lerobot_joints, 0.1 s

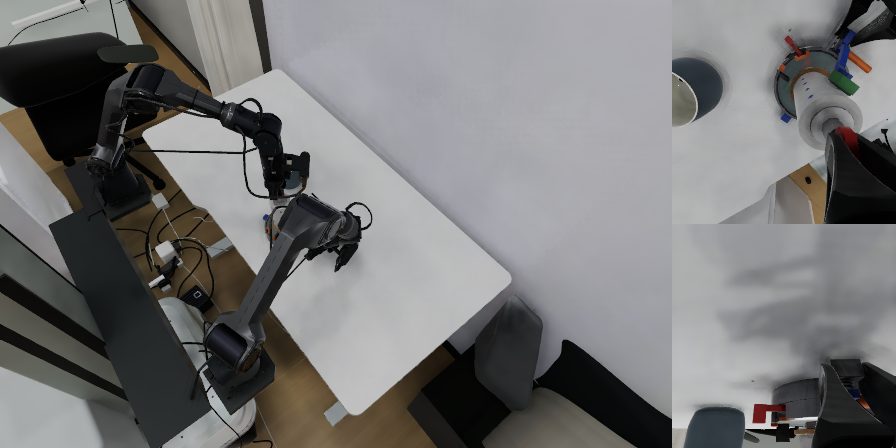R joints 15 149 -82 56 44 41, 342 -72 17, -17 54 -82, -95 -31 0, 22. L joints -41 123 -89 2 61 -5, 312 23 192, 0 0 -100, -62 -79 0, 8. Camera -2 -611 1095, 34 43 -84, 78 -62 0
{"right_j1.pos": 15.0, "right_j2.pos": 149.3, "right_j3.pos": -82.5, "right_j4.pos": 55.7, "right_j5.pos": 43.8, "right_j6.pos": 41.1, "right_grip.pos": 22, "left_j1.pos": -40.7, "left_j2.pos": 123.2, "left_j3.pos": -89.3, "left_j4.pos": 2.1, "left_j5.pos": 60.6, "left_j6.pos": -5.2, "left_grip.pos": 8}

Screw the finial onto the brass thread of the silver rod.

{"right_j1.pos": 15.0, "right_j2.pos": 149.3, "right_j3.pos": -82.5, "right_j4.pos": 55.7, "right_j5.pos": 43.8, "right_j6.pos": 41.1, "right_grip.pos": 17, "left_j1.pos": -40.8, "left_j2.pos": 123.2, "left_j3.pos": -88.6, "left_j4.pos": 2.6, "left_j5.pos": 59.6, "left_j6.pos": 19.2, "left_grip.pos": 0}
